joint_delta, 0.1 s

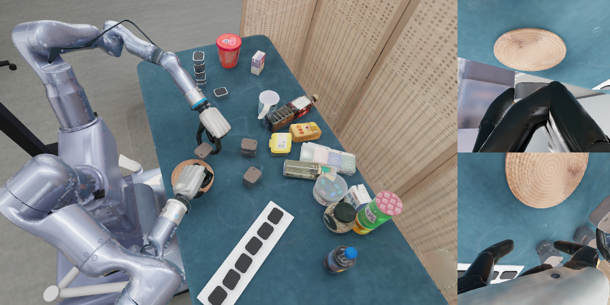R joints 33 -81 -8 -102 -100 70 -56, 295 -116 116, 43 16 -89, 39 86 34, 52, tips 8 91 124, -2 133 145, -13 80 91, -31 83 85, -46 81 73. L joints -36 -97 -62 -82 66 -29 30, 343 10 111, -58 -37 -72, 54 -84 0, 46, tips 13 92 121, 31 131 139, 33 73 86, 42 80 64, 58 79 56. Camera 252 -503 907, 17 50 -85, 95 -32 0

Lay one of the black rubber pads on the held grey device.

R451482511523521541542508t500500500i500500500 L495548591432576649353481t500500500
